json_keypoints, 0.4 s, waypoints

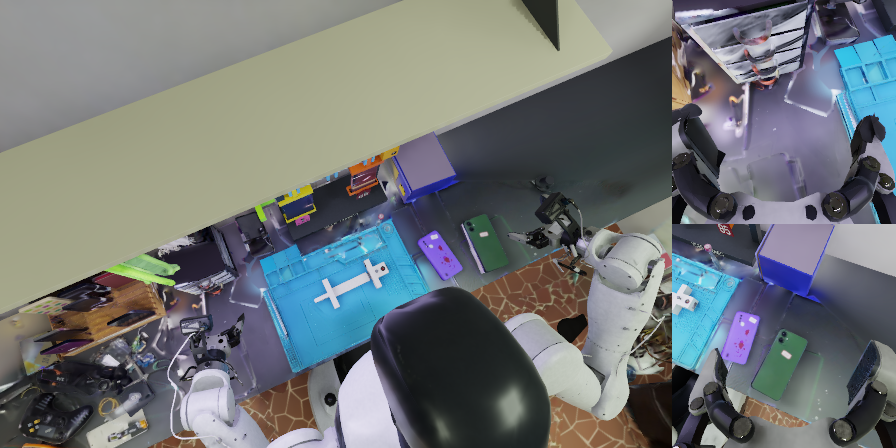R 256 -455 273, 76 29 -58, 37 -93 2, 120. L 355 358 151, 79 -19 -59, -24 -97 -1, 120. Camera 190 89 1228, 24 -11 -96, -41 -91 0
{"right": {"points": [164.4, -489.2, 342.6, 229.8, -389.4, 271.2, 281.4, -519.8, 274.1]}, "left": {"points": [260.2, 380.5, 222.0, 337.5, 289.9, 150.4, 371.7, 425.9, 152.4]}}

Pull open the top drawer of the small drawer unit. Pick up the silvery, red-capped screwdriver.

{"right": {"points": [178.9, -464.8, 319.7, 247.0, -368.5, 252.5, 296.4, -485.4, 254.9]}, "left": {"points": [271.5, 377.2, 211.0, 363.0, 303.8, 148.1, 382.9, 417.0, 150.1]}}
